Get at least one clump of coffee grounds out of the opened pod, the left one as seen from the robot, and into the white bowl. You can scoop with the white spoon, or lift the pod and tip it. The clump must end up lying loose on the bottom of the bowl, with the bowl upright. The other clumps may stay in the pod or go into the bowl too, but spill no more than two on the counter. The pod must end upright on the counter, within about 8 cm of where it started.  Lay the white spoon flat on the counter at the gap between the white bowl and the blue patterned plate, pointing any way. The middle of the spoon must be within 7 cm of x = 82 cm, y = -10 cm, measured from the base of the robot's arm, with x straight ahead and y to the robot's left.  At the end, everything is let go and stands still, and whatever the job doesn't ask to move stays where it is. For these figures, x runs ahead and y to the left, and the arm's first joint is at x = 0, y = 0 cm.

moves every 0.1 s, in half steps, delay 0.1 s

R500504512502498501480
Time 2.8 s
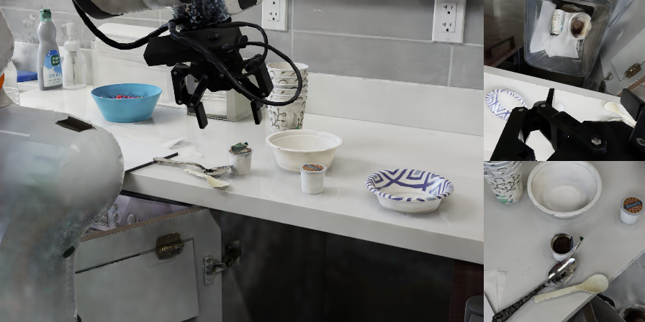C518 R496580535523596516407517532088e433478424

R502506522504496500480
R503514552510490503483
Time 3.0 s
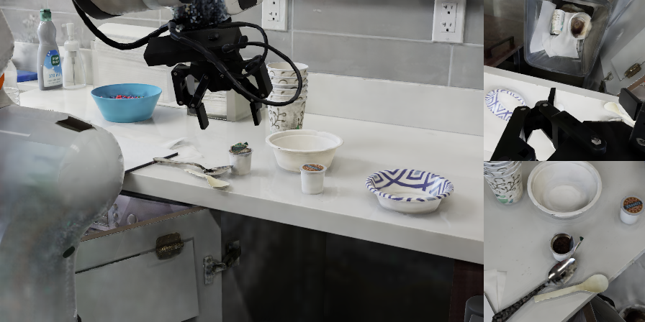C518 R497580536523596516407517532080e433478424

R504522575514486503493
R506532604519480506500
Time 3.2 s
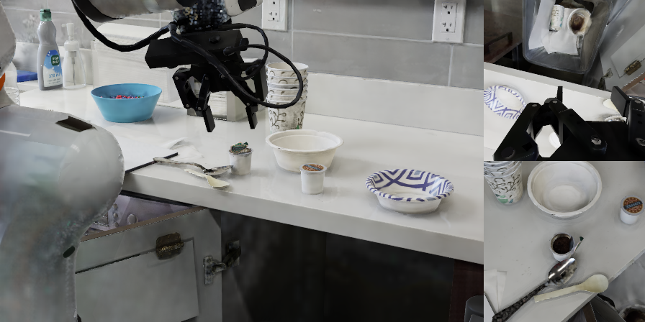C518 R497581539523595519406516531068e434478426

R509538624520478509500
R514542636522476510500
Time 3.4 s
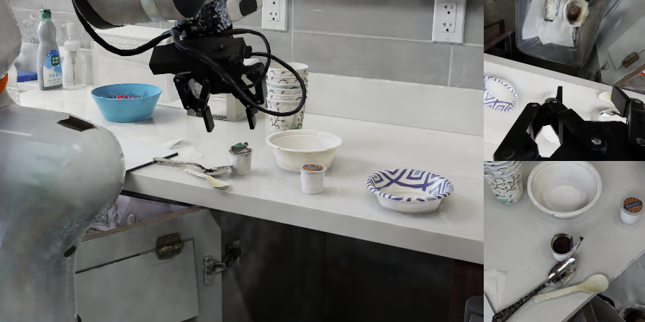C518 R496583545521594525405514527068e437477430

R517544642523476508500
R520544646523474508500
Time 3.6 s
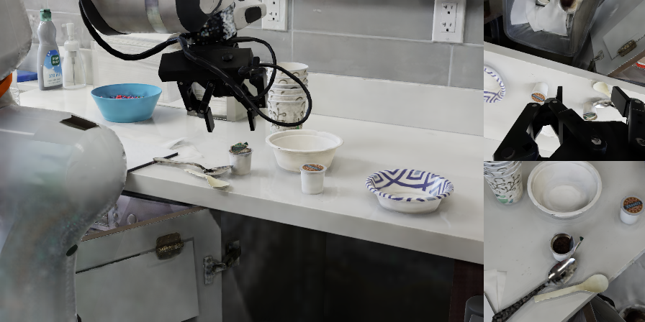C518 R496586554517593532403510522068e442477437

R520544646522474505500
R519542648523474504500
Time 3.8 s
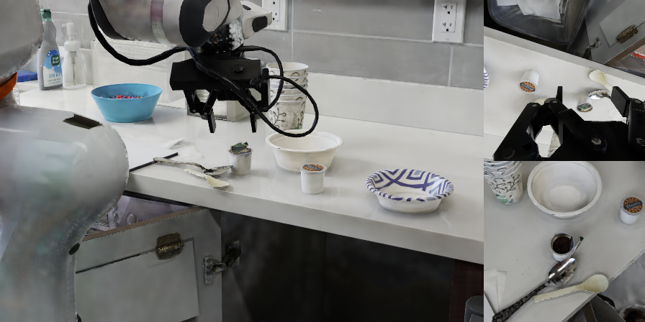C518 R497589564512591539402506517068e446478445

R520540649523474504500
R520540646523474504500
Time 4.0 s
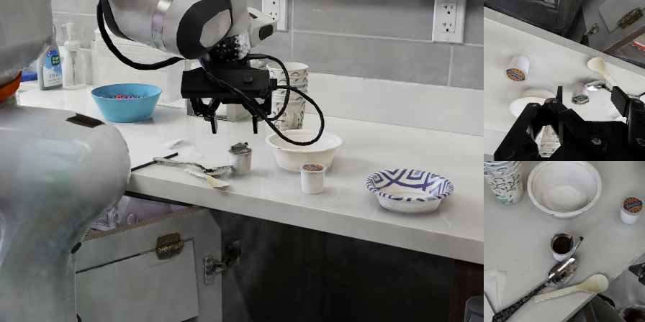C518 R497592574508589545401503511068e449480454

R520538646524476502500
R518534632522478501500
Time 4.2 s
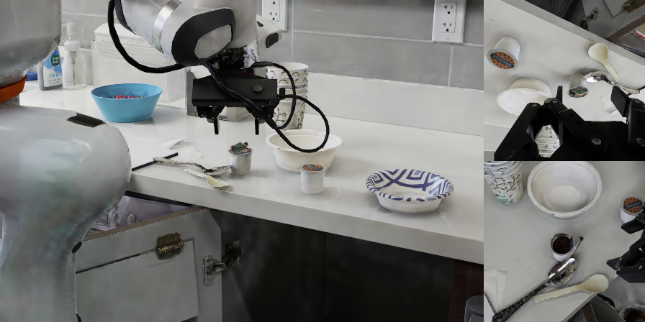C518 R498595583504586550400501505068e451482462

R520530616520480502500
R521522590515486502500
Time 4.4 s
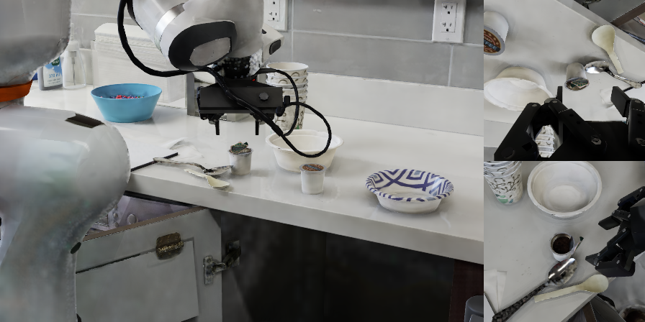C518 R498598592500584555400500499068e454486470

R520514571513490501500
R515504547509494500500
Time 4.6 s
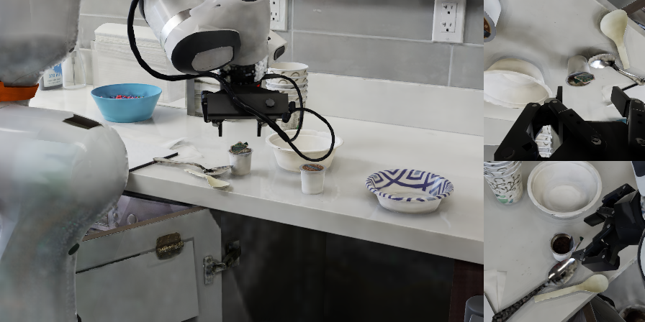C518 R499600598498582557400500496068e456489474

R509498530506496501500
R506494517
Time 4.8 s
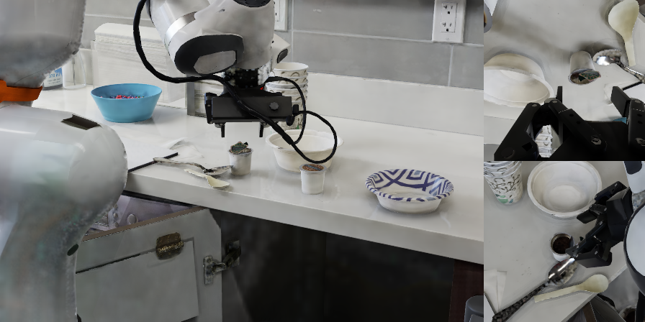C518 R500601601497581558400500495068e458490477

R505492512
R504494509
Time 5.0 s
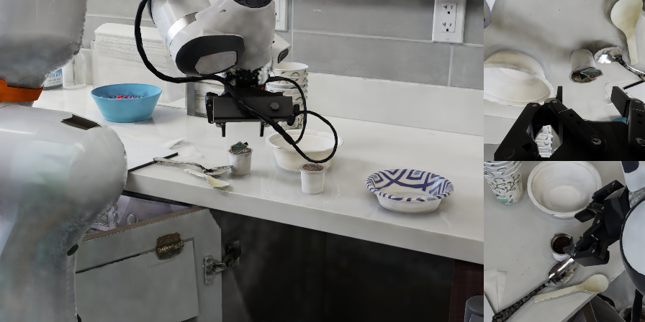C518 R500601602497581559400500495068e458491477

R503494506
R503496506
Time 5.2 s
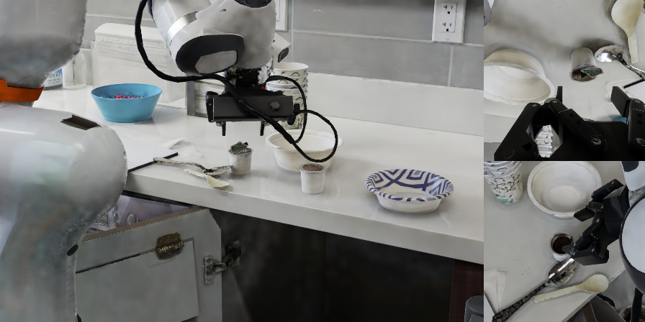C518 R500600602497581559400500495068e458491477

R503498504
hold
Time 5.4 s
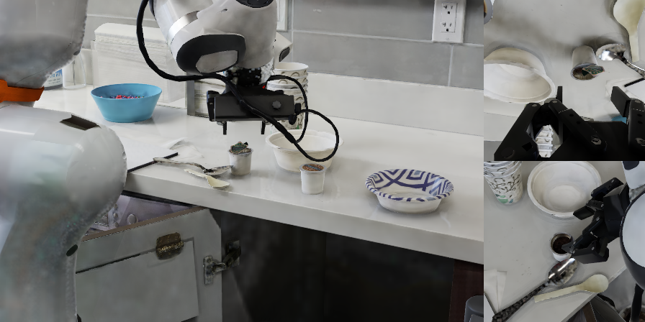C518 R500600602497580560400500495068e459491477

hold
hold
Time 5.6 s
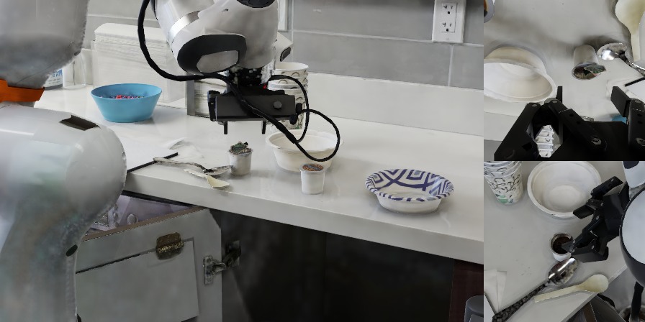C518 R501600603497580560400500494068e459491477

hold
hold
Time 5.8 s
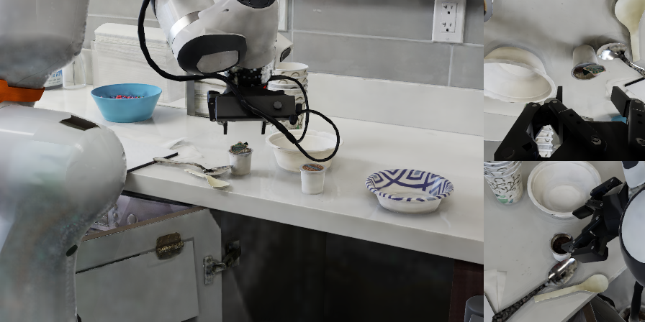C518 R500600603496580560400500494068e459491477

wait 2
R498510503
R496518507
R493540517
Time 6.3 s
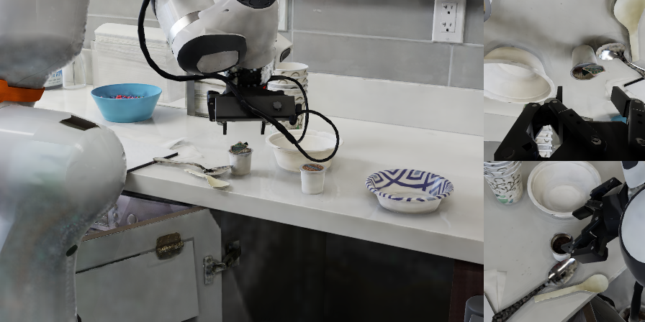C518 R500600603496580560400499494068e459491478

R492558527
R496562532
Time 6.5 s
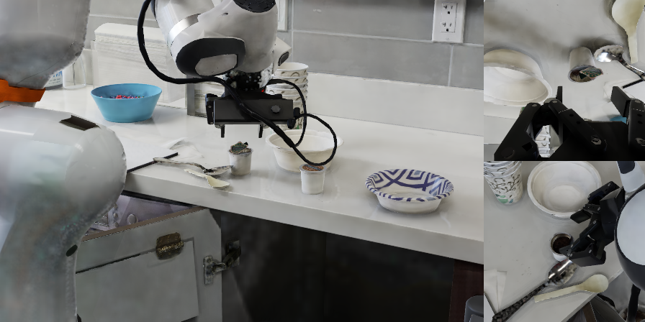C518 R499603603495580559400498493068e460492479

R502560533
R506548531503502495500
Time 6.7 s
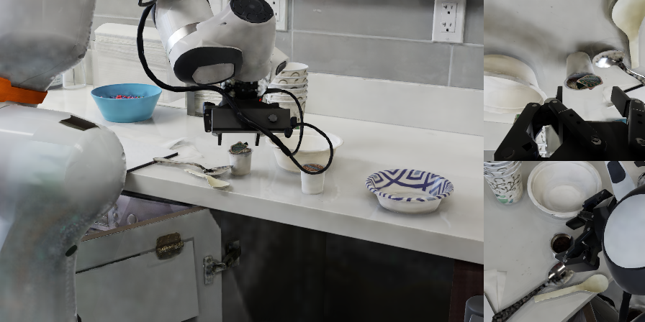C518 R497607605494580559400498493068e461494482

R509536528503502495500
R511524522503502495500
